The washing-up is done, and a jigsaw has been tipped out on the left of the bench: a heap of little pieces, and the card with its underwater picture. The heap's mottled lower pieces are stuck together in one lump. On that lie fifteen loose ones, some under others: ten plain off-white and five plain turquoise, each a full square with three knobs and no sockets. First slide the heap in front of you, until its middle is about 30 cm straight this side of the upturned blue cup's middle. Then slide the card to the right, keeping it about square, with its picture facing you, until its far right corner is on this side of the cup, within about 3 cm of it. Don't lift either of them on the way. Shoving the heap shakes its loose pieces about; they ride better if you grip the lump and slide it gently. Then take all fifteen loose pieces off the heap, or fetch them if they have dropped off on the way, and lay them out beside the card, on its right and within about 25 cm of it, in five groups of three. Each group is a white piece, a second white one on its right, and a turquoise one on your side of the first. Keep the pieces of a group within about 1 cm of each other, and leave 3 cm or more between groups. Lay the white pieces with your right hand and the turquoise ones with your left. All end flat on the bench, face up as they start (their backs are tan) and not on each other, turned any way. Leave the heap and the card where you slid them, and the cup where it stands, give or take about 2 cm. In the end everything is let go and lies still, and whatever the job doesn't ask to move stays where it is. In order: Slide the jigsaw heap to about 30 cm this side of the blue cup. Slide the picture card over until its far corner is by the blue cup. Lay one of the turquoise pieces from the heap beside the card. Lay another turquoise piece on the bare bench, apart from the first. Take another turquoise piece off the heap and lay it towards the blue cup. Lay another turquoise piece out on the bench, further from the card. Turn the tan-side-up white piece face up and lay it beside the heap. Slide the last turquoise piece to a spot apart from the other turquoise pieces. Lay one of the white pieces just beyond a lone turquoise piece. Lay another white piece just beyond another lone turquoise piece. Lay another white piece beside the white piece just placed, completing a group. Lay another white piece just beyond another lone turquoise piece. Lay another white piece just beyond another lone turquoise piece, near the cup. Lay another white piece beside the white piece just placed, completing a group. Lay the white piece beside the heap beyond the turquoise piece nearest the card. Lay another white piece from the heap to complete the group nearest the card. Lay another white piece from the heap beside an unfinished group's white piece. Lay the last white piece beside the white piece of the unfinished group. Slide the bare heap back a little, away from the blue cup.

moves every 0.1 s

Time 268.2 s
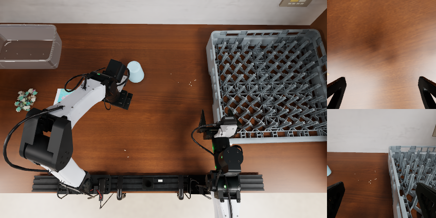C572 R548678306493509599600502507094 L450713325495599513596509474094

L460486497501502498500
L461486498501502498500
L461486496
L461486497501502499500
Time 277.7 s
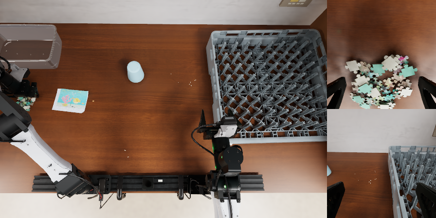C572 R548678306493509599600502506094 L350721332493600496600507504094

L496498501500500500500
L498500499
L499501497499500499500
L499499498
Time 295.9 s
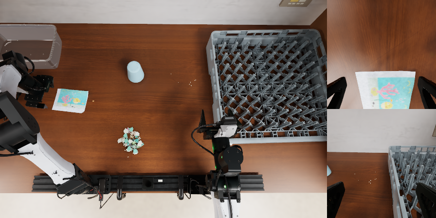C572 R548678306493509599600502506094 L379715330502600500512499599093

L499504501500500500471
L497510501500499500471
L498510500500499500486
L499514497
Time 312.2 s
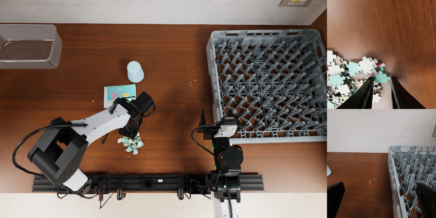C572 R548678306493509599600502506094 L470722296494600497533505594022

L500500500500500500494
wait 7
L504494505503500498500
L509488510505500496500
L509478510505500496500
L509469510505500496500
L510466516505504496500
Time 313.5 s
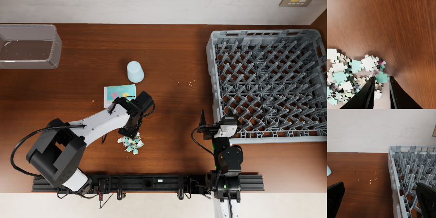C572 R548678306493509599600502506094 L470719297494600497533505594020

L512468520505507495500
L513476531504515495500
L514481539502521495500
L513488547501525496500
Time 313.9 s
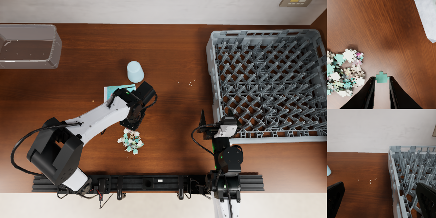C572 R548678306493509599600502506094 L474713305497600501544500590020

L512494545499527497500
L511496542498528497500
L512495539499527496500
L510495532500523496500
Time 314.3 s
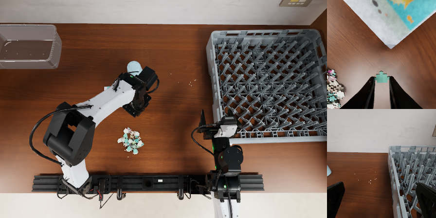C572 R548678306493509599600502506094 L477714317498600499563502577020

L508500523500519496500
L506504518499516497500
L505505515499512497500
L506505513500509497500
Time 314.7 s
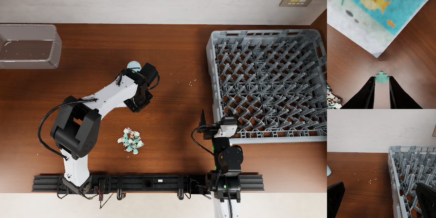C572 R548678306493509599600502506094 L477718320498600497573504568020

L505503511501506497500
L506502510502504497500
L505502509502502497500
L503504507501502498500
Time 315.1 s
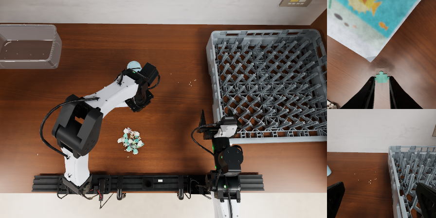C572 R548678306493509599600502506094 L478719322500600498575501566020

L502506504
L501506502
L500505502
L500504501
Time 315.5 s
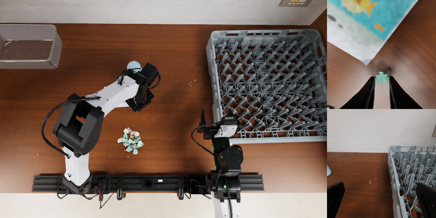C572 R548678306493509599600502506094 L479720322500600499575501566020

L500504501
L500503500
L499503500
L500503500
L500502501
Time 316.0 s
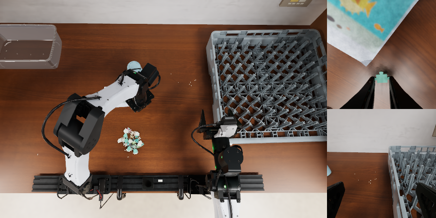C572 R548678306493509599600502506094 L479721322500600499575501566020

hold
hold
hold
L501499501
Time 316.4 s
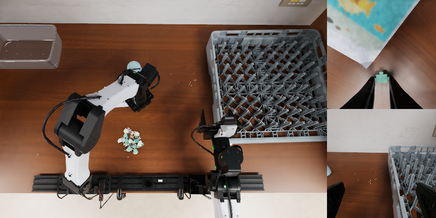C572 R548678306493509599600502506094 L479722322500600498576502565020

L501499501
L501499501
L500499502
L501499501
L501499502
L501499501
hold
L501498501
L501498501
L501498501
L501498501
L501498501
L501498501
L501499501
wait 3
L501498502501500499516
L501496503501500499516
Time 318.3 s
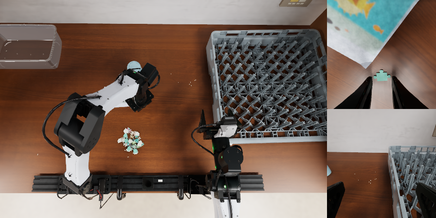C572 R548678306493509599600502506094 L479721323500600498576501565031

L503487506503500498509
L505478509504500497500
L503477505504503498500
L500477500503507498500
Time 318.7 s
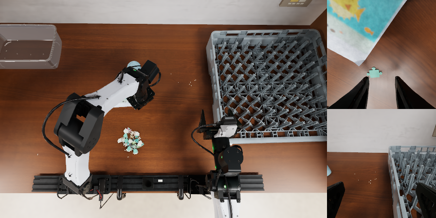C572 R548678306493509599600502506094 L480719324502600500577499564035

L497480493503514499500
L497480491504521498500
L495484486503525499500
L493490481502527500500
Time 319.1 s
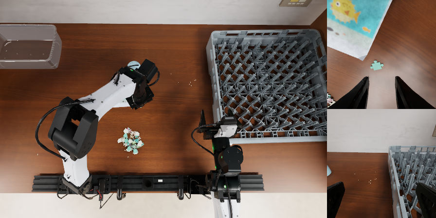C572 R548678306493509599600502506094 L479714323503600502586496550035

L492494479501528501500
L493494480501529500500
L494493482502530499500
L495493482503530499500
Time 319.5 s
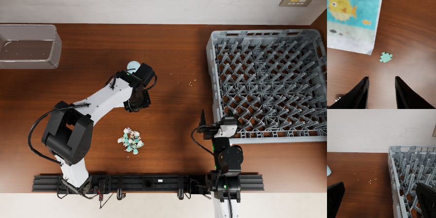C572 R548678306493509599600502506094 L477714318503600501596496526035

L495494481503530499500
L495494481502530499500
L495495481502530499500
L495495481502530499500
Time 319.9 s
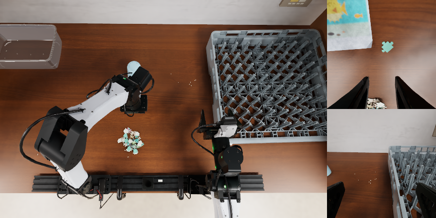C572 R548678306493509599600502506094 L475713314505600501600495500035

L495495480502529499500
L495495481502529498500
L496495481502530498500
L496495480502530498500
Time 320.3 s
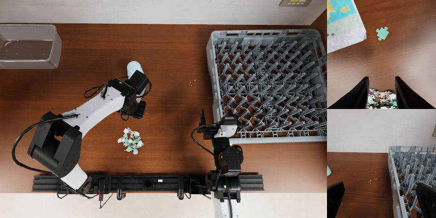C572 R548678306493509599600502506094 L473712310506600500596494473035

L495496480502530498500
L495496480502530498500
L496496480502530498500
L496496480502530498500
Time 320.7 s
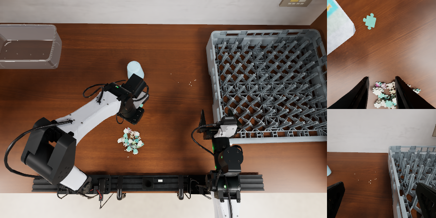C572 R548678306493509599600502506094 L471711305507600499586493449035

L495497480501530498500
L495497479501530498500
L495498478500530498500
L494498477500530498500
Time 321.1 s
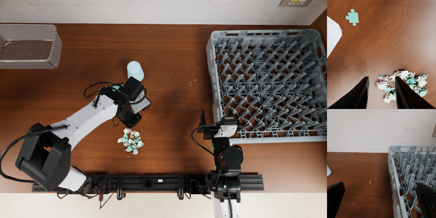C572 R548678306493509599600502506094 L470710302509600499571493430035

L494498478500530498500
L494498476500530498500
L494498476499530498500
L494498476499530498500
